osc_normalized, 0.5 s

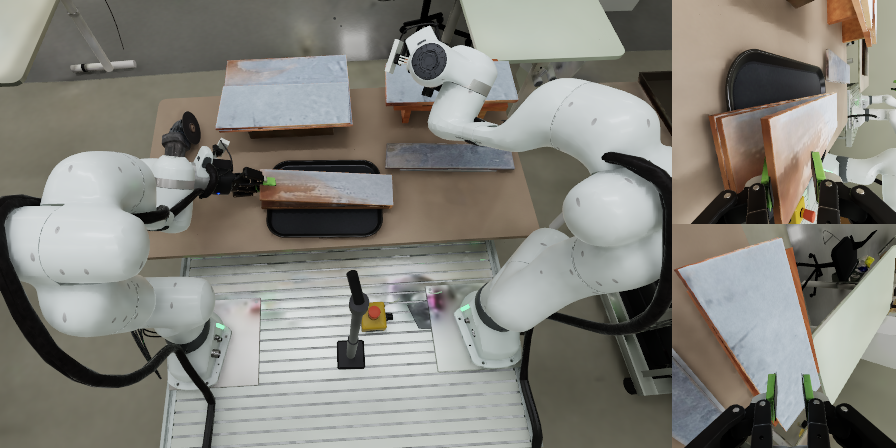R 591 -298 254, 64 -30 -71, 64 -30 71, 29. L 366 194 78, 13 -87 -47, -2 -48 88, 40. Camera -229 18 1069, 42 -1 -91, -6 -100 -2

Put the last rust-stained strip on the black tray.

[0.000, 0.000, 0.000, 0.000, 0.000, 0.000, 0.36, 0.007, 0.115, -0.052, 0.411, -0.029, -0.007, -0.03]
